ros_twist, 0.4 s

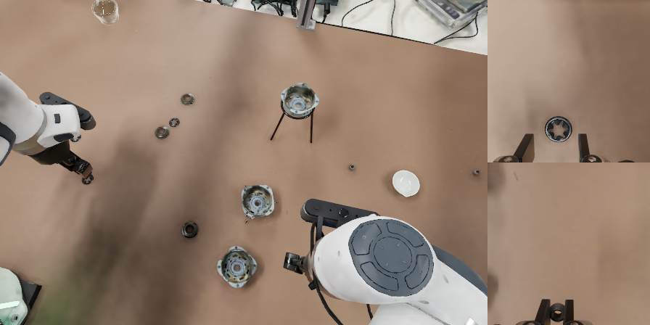R 223 -120 117, 3 -1 -100, 1 -100 1, 14. L 319 454 56, 0 0 -100, -22 -98 0, 39. Camera 147 1 757, 38 9 -92, 25 -97 0

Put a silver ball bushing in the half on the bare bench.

right_twist: {linear: {x: -0.089, y: 0.204, z: -0.014}, angular: {x: -0.01, y: -0.01, z: 0.00}}
right_gripper: {position: 0.000}
left_twist: {linear: {x: 0.000, y: 0.000, z: 0.000}, angular: {x: 0.00, y: 0.00, z: 0.00}}
left_gripper: {position: 0.039}
